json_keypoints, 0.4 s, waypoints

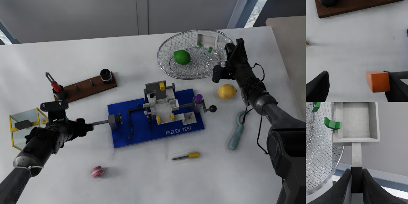R 609 -300 137, 96 7 -29, 28 9 96, 12. L 371 253 99, 47 2 -88, 5 -100 0, 66. Camera 84 9 893, 41 -3 -91, -7 -100 0
{"right": {"points": [494.7, -308.3, 171.5, 604.8, -301.2, 121.8, 613.8, -298.4, 152.3]}, "left": {"points": [315.1, 250.6, 205.2, 373.3, 210.6, 99.2, 369.0, 296.1, 99.2]}}

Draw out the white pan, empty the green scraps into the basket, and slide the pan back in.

{"right": {"points": [498.8, -307.1, 157.2, 618.2, -297.8, 144.7, 617.5, -286.9, 161.5]}, "left": {"points": [315.8, 249.8, 205.3, 372.9, 210.9, 98.4, 369.2, 295.7, 99.3]}}
